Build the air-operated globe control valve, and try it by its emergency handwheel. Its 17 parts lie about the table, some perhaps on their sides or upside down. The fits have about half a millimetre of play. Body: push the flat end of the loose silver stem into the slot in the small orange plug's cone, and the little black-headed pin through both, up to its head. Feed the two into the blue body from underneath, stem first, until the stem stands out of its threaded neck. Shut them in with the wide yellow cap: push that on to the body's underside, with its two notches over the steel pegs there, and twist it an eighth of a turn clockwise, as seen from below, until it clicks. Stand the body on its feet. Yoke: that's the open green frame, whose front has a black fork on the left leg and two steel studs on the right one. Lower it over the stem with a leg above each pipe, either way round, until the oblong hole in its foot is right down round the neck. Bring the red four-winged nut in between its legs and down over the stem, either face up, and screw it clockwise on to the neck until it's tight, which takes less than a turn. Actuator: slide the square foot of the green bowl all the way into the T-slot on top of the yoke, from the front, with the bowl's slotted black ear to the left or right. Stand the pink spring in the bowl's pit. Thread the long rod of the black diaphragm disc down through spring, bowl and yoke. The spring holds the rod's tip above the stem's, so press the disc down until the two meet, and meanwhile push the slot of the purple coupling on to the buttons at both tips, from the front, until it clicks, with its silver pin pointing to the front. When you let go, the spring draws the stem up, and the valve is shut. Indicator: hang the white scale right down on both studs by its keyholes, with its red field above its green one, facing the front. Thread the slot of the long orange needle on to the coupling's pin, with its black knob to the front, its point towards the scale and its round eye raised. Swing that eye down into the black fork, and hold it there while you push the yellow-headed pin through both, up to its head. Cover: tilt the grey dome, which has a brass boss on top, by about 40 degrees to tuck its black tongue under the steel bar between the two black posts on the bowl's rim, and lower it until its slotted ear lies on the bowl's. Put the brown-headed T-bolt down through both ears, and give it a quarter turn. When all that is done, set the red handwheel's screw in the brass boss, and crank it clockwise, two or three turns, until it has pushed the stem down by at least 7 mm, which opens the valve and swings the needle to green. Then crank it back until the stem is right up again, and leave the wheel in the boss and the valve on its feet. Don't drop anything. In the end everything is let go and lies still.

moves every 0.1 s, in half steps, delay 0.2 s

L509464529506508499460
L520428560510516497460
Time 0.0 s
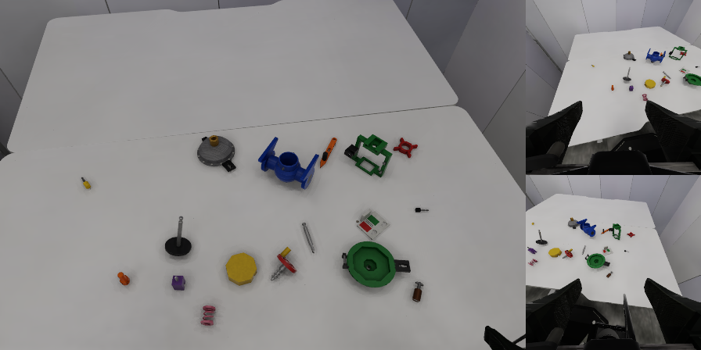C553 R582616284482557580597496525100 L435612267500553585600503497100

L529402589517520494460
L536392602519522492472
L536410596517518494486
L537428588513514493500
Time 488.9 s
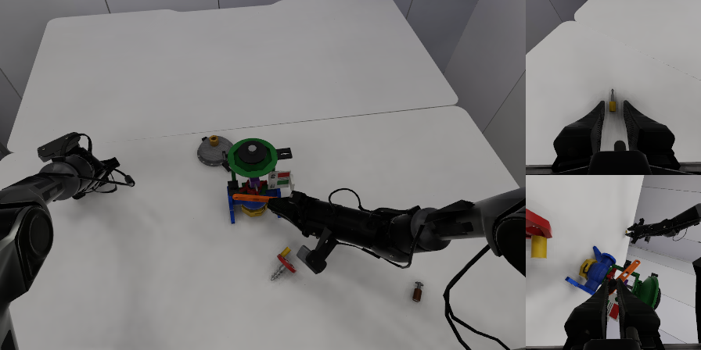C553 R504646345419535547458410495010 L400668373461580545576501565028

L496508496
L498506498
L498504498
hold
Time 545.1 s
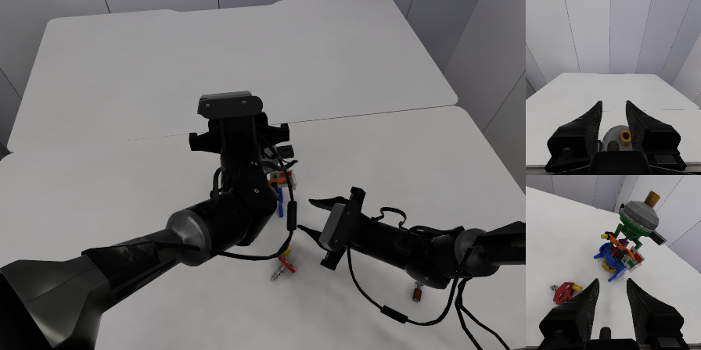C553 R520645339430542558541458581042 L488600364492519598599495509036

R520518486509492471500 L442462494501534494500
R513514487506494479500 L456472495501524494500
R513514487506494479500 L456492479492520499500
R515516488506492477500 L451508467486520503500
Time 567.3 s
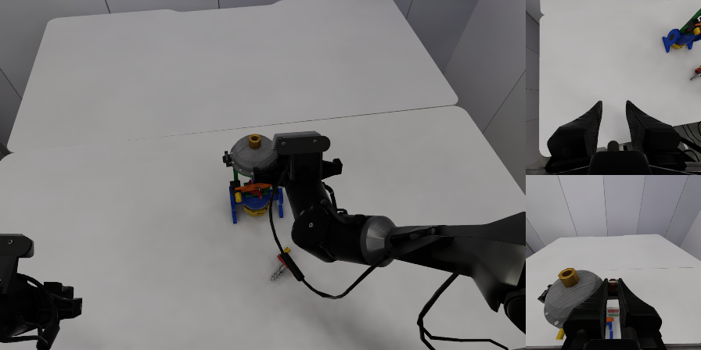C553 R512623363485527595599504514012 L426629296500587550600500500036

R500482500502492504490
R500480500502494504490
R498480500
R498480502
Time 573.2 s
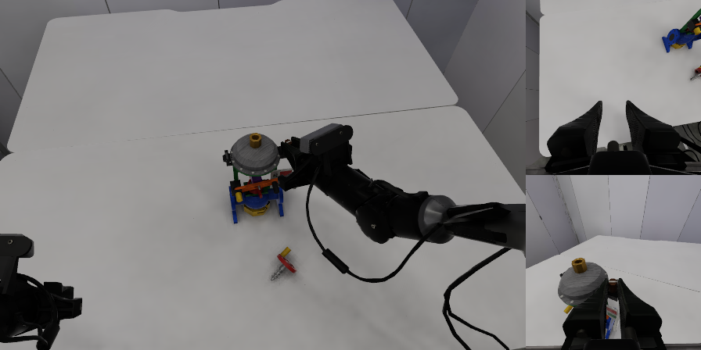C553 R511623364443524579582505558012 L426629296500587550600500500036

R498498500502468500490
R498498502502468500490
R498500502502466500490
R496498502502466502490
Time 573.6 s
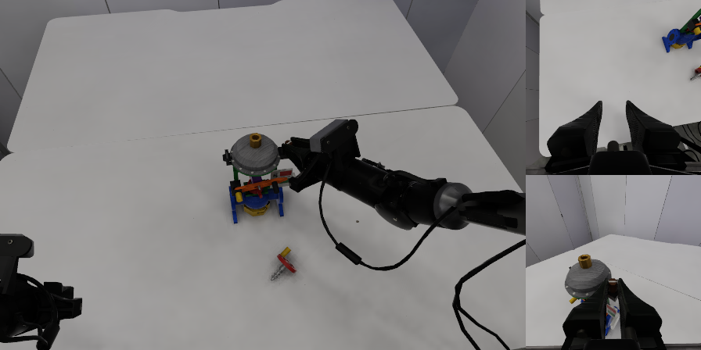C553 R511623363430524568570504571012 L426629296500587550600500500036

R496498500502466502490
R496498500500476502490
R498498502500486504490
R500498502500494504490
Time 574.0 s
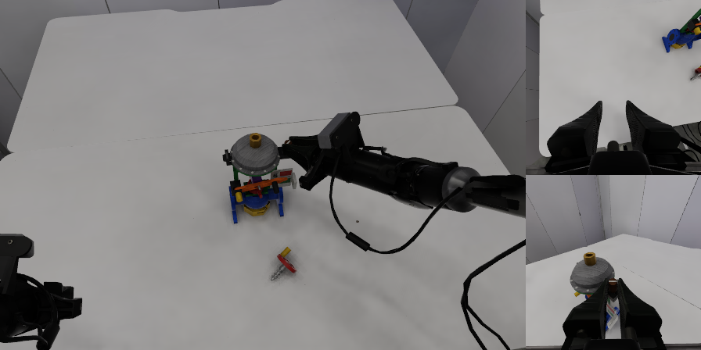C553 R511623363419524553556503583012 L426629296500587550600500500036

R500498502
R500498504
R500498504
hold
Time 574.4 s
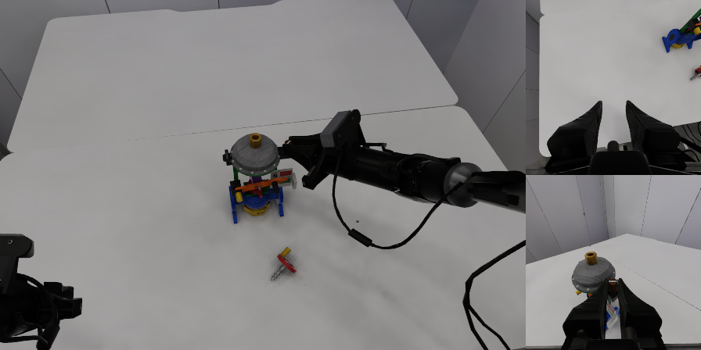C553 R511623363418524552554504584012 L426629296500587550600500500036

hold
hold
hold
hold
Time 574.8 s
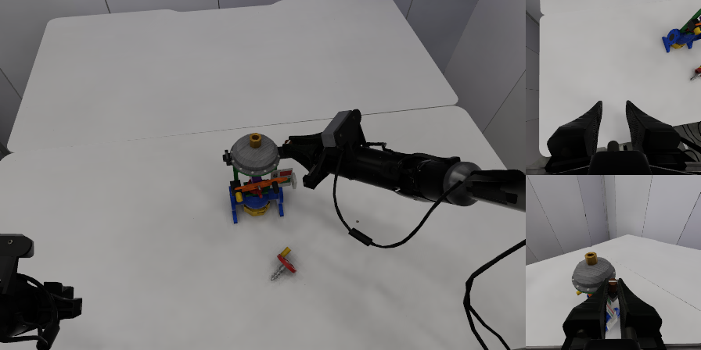C553 R511623363417523551554504584012 L426629296500587550600500500036

hold
R500500500500500500514
R500500500500500500513
R500500500500500500509
R500492500
R500486498504514496500
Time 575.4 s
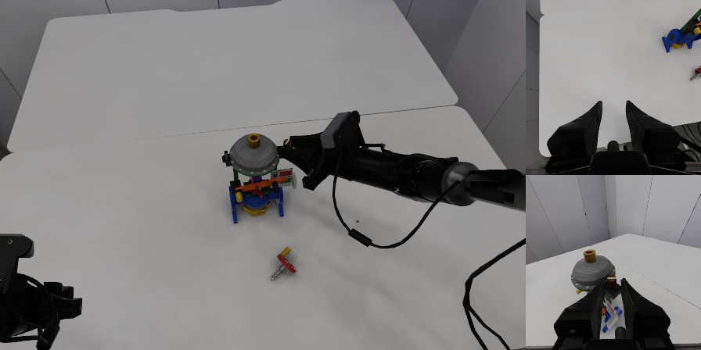C553 R511625363417524551553505585023 L426629296500587550600500500036

R500484498505530494500
R500488498503542494500
R506492503500546496500
R510496505498548498500
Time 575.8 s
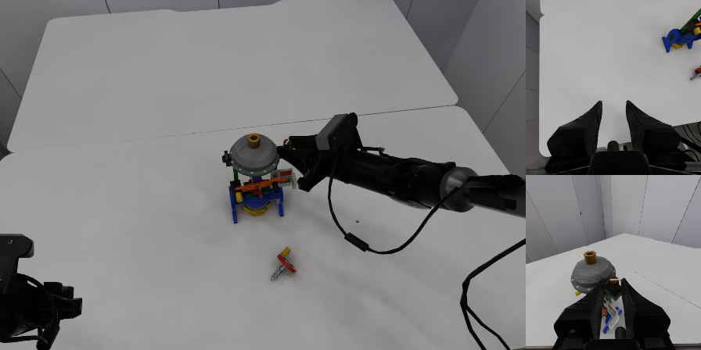C553 R510624362422525558560503580023 L426629296500587550600500500036

R512496503498550500500
R510496501498550500500
R512498501498548500500
R512498501498548500500
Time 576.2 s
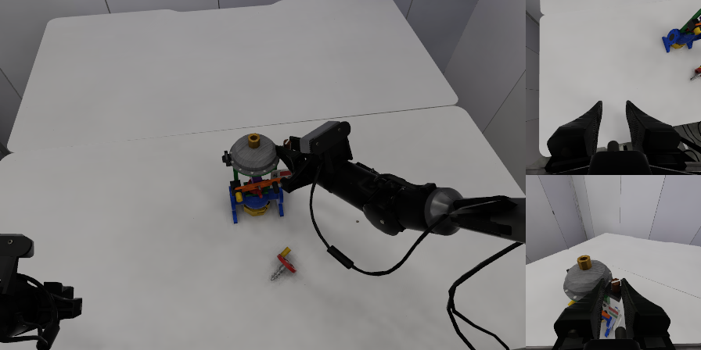C553 R510623363442526578581502559023 L426629296500587550600500500036

R510496501498548500500
R510492505500550500500
R510492505500550500500
R508494503502534498500
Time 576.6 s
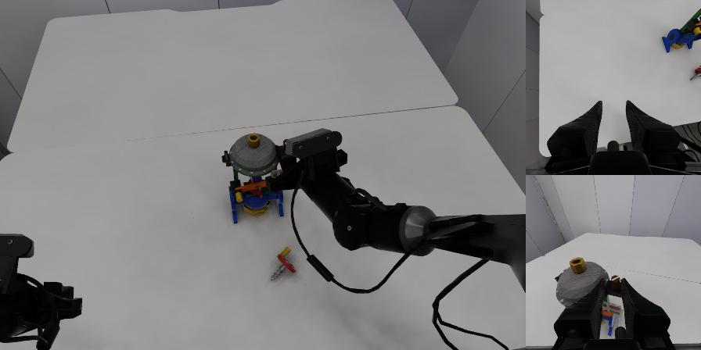C553 R510624362461528588592503539023 L426629296500587550600500500036

R508494501502518498500
R506496501502506498500
R504494502
R504494502
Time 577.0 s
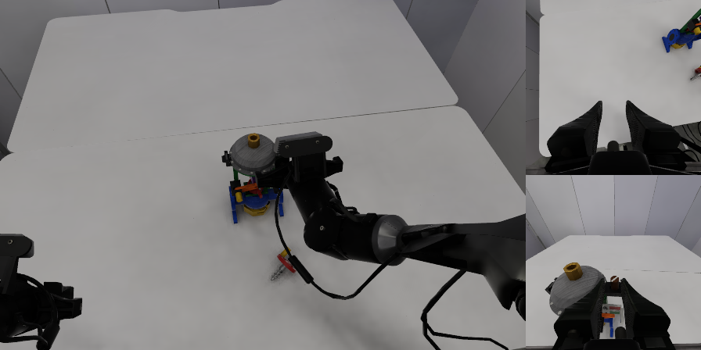C553 R511624363477527593597503523023 L426629296500587550600500500036

R504494502
R502494502
R502496502
hold
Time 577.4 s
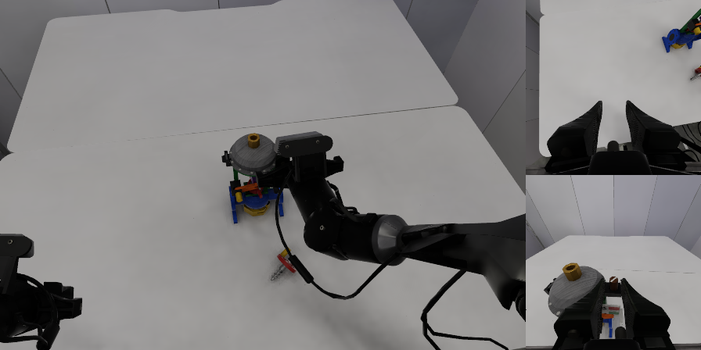C553 R511623363477527594597502523023 L426629296500587550600500500036

hold
hold
R500500500500500500476
R500500500500500500476
R500500500500500500488
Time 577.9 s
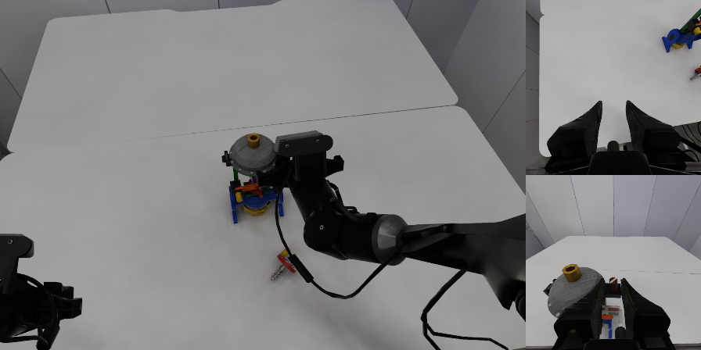C553 R511623363478527594597502523013 L426629296500587550600500500036

R500500500500500500488
R500500500500500500488
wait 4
R500500500500490500490
R502502502502480500490
R500502500500470500490
R500502498500466500490
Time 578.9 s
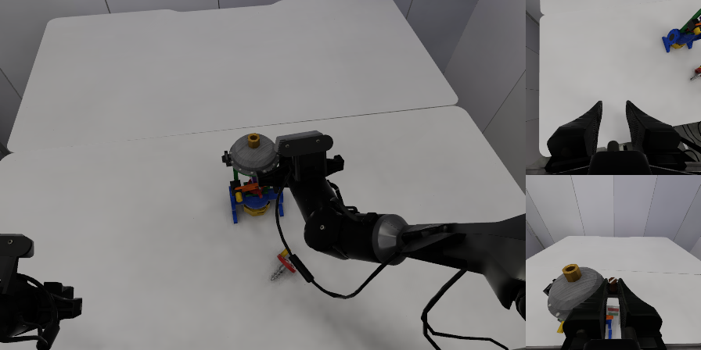C553 R511623363476526593597502525012 L426629296500587550600500500036

R498502496500464500490
R498502496500466500490
R499502494498466500490
R499502494498466498490
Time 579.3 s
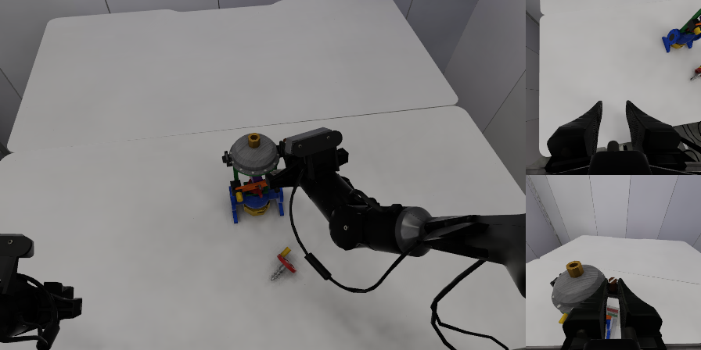C553 R511623364460525588591502541012 L426629296500587550600500500036

R499502492498464498490
R499502492498464498490
R499502492498466498490
R499502492498466498490
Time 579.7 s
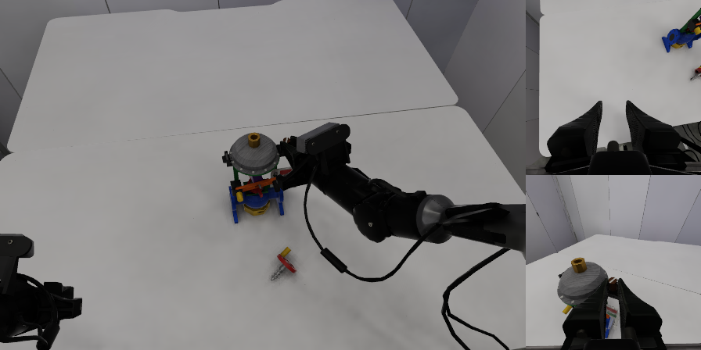C553 R511623364444525579582502557012 L426629296500587550600500500036

R499502492500466498490
R499502494500466500490
R496502496500466500490
R496502496500466500490
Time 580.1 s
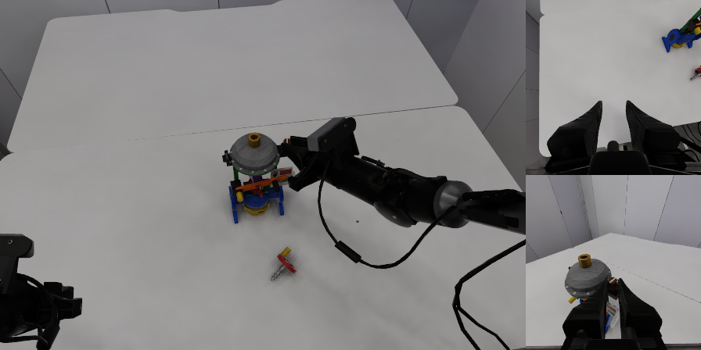C553 R511623363431526568570501571012 L426629296500587550600500500036

R498502496500476500490
R499502494498488500490
R498502496
hold
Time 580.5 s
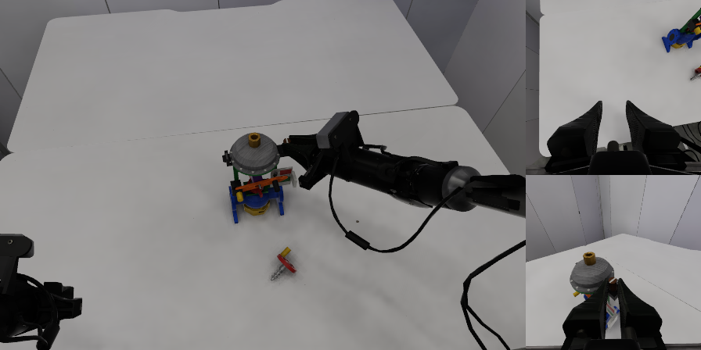C553 R511623363421525556558501581012 L426629296500587550600500500036

hold
hold
hold
R500500498500500500518
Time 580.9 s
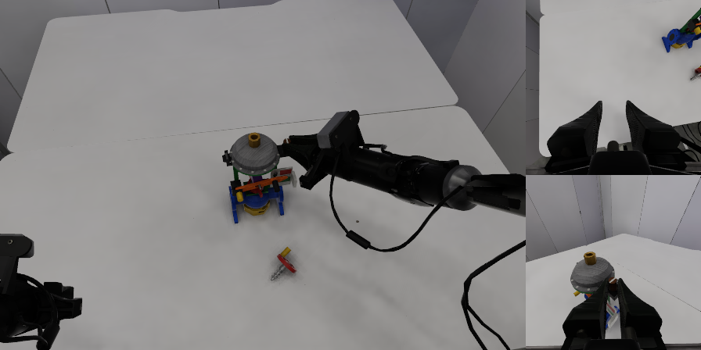C553 R511623363421525556558501582012 L426629296500587550600500500036

R500500500500500500518
R500500500500500500513
hold
R511496493
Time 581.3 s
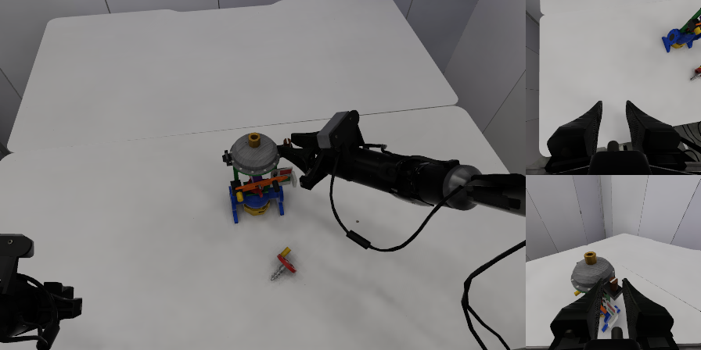C553 R511623363421526555557501582028 L426629296500587550600500500036

R517494488
R522494484
R524494486
R523494490
R521494490
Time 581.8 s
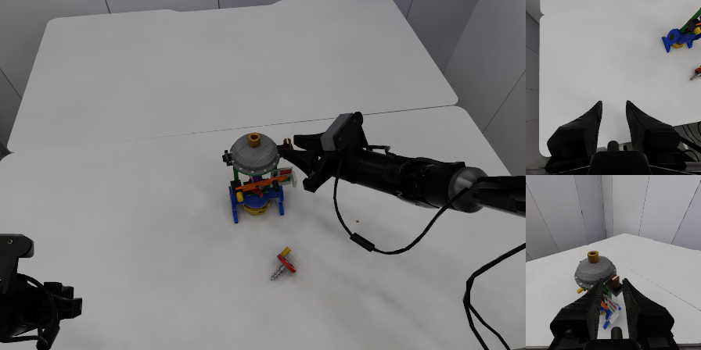C553 R513622361420525555557501582028 L426629296500587550600500500036

R521494490
R521496488
R517496492
R511498495
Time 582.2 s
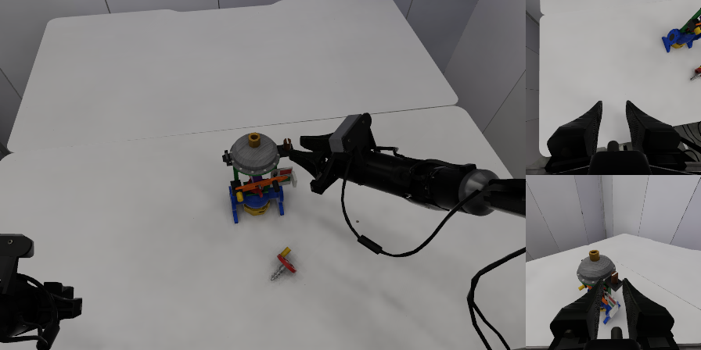C553 R515622360420525555557501582028 L426629296500587550600500500036

R508498497
R506500499
R506500499
R506500499
R506500499
hold
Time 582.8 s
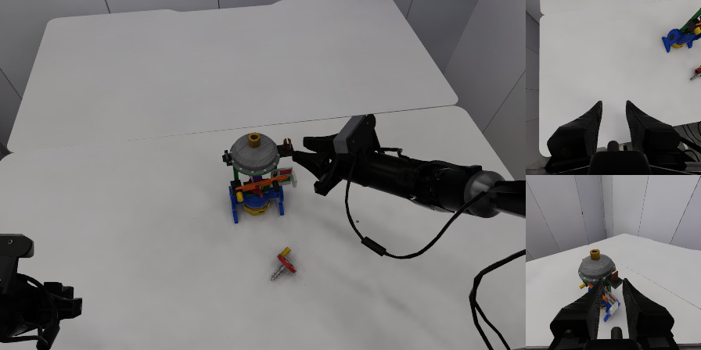C553 R516621359420525555557501582028 L426629296500587550600500500036

hold
hold
hold
R502470500515504495540
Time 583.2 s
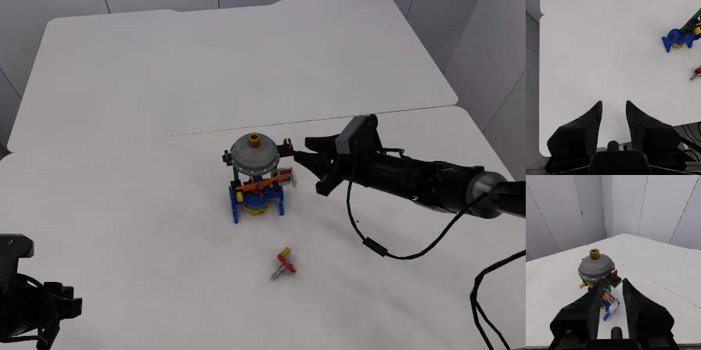C553 R517621359420525555557501582028 L426629296500587550600500500036

R502438500529508489540
R504420498540512482530
R506418499542514480511
R508434499537514474500
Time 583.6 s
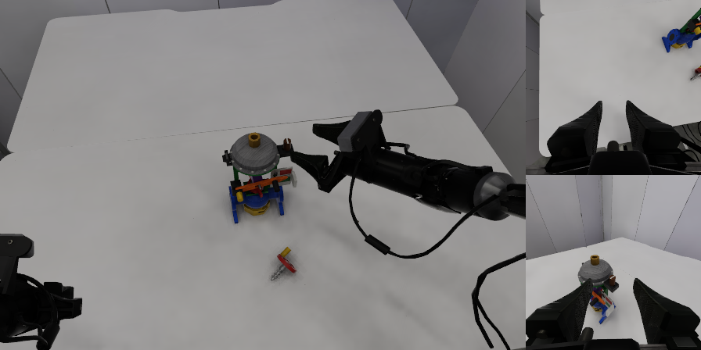C553 R518615359422522559559492581067 L426629296500587550600500500036

R508448501533516469500
R508470505528516465500
R507482509524516460500
R503498510518512458500
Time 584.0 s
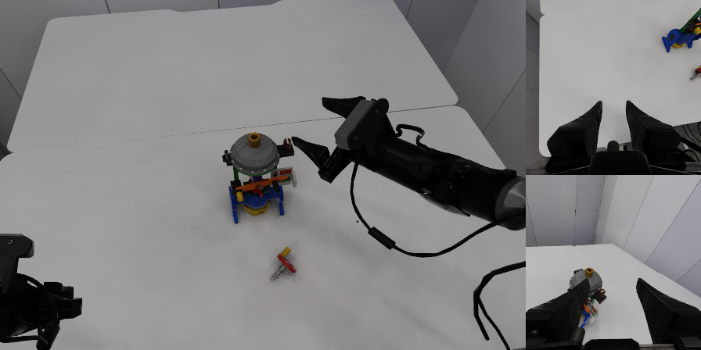C553 R519603358429518568561466572073 L426629296500587550600500500036

R499506510515510453500
R496518504509506453500
R494524499505504450500
R491532493501500452500
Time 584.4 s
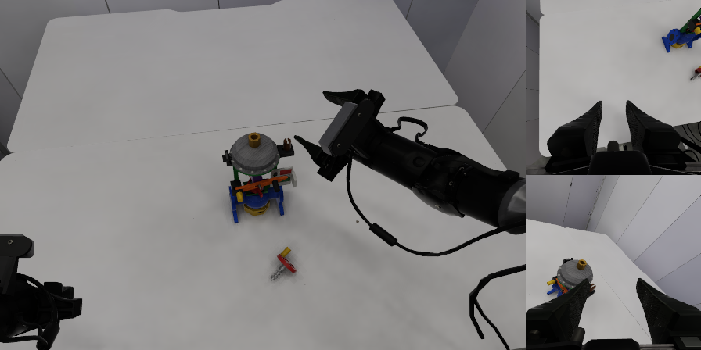C553 R520603359438525574553444563073 L426629296500587550600500500036

R489534489499496452500
R490538485497494451500
R492540485495494451500
R494544483495494449500
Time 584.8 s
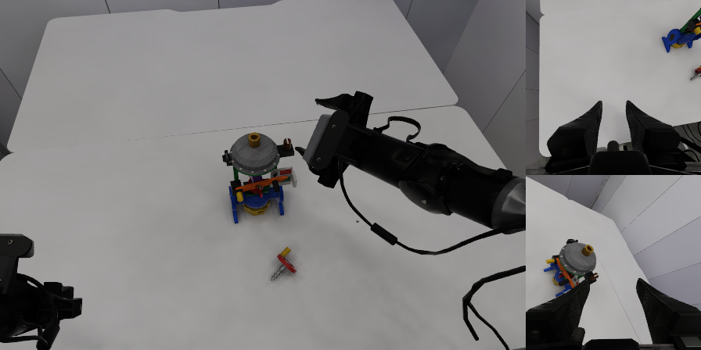C553 R519607358446539575535430562073 L426629296500587550600500500036

R494548483495492449500
R496548479493490449500
R497548476491488451500
R493550467487484452500
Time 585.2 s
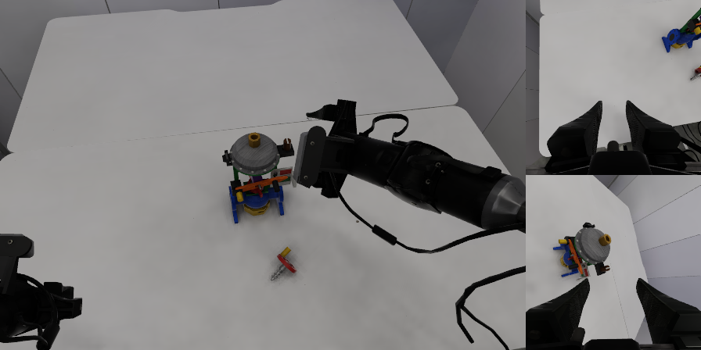C553 R519613355455554571512425565073 L426629296500587550600500500036

R490552463484482456500
R488552457482478458500
R487552452480476460500
R485552448478474461500
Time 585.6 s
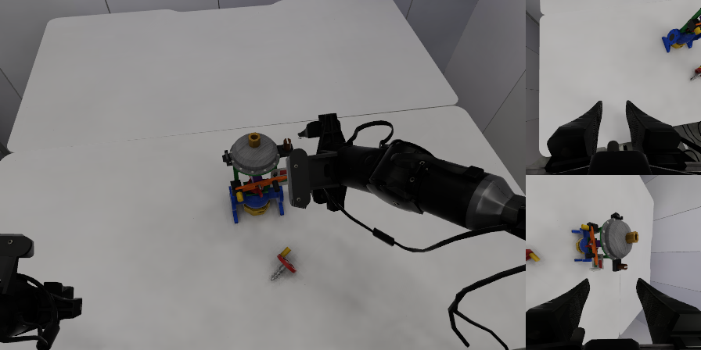C553 R518620350464568564487428568073 L426629296500587550600500500036

R484554444478472461500
R484556440476470463500
R484558438475468465500
R486566438473468469500
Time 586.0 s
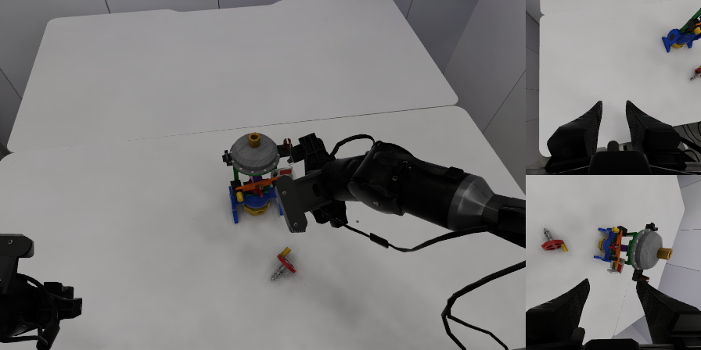C553 R516627342471580552463440571073 L426629296500587550600500500036

R487572436471468469500
R488580442471474473500
R489584449472478477500
R491582455474482481500
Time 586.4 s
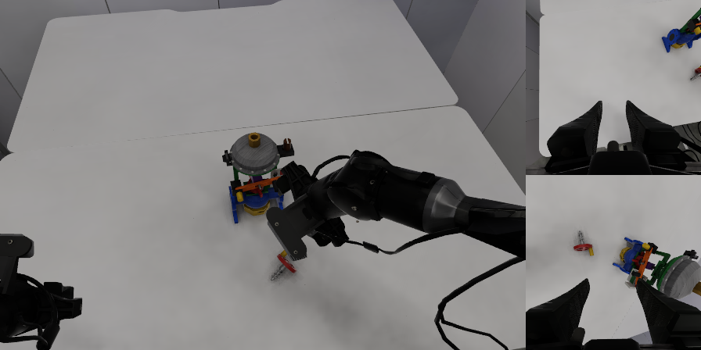C553 R515637334477590536442458569073 L426629296500587550600500500036

R493558467481488486500
R497550472483492490500
R499546474485494490500
R499548474485494492500
